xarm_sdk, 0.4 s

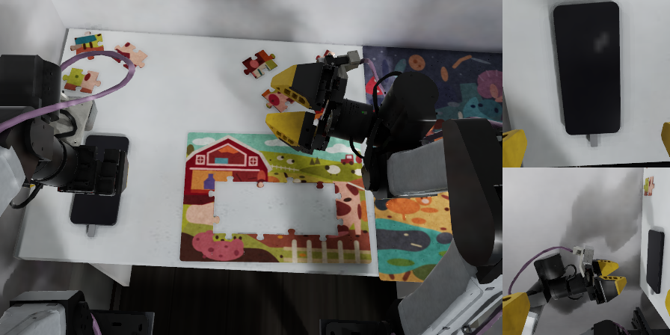R 323 -40 165, 21 98 -1, -2 0 -100, 94. L 222 242 101, 23 0 -97, -1 -100 0, 93. Camera -17 10 730, 39 -3 -92, 4 -100 5
right.set_servo_cartesian([322.8, -40.2, 164.7, -90.4, 1.3, -12.2])
right.set_gripper_position(842)
left.set_servo_cartesian([222.4, 241.9, 101.4, -179.8, -13.5, -0.8])
left.set_gripper_position(838)

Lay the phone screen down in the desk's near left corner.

right.set_servo_cartesian([322.8, -40.2, 164.9, -90.4, 1.2, -12.2])
right.set_gripper_position(849)
left.set_servo_cartesian([221.0, 241.7, 102.6, -179.7, -13.0, -0.9])
left.set_gripper_position(836)
